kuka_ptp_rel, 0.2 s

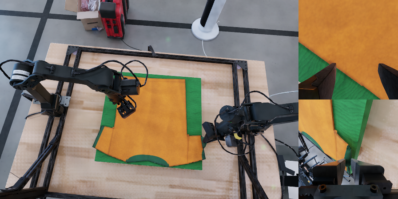R joints 7 44 22 -28 -23 -89, -92 -242 115, -45 55 -70, 8 -76 -65, 11. L joints 5 97 77 -64 -3 -35, 35 132 143, 6 -12 -99, -77 -64 3, 47. Camera -251 -3 971, 35 2 -94, 9 -100 1

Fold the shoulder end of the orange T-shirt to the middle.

R: GRIP(0.0)
L: PTP_REL {A1 -8.54, A2 -3.22, A3 -3.57, A4 -3.06, A5 -0.54, A6 -19.70}
L: GRIP(47.3)
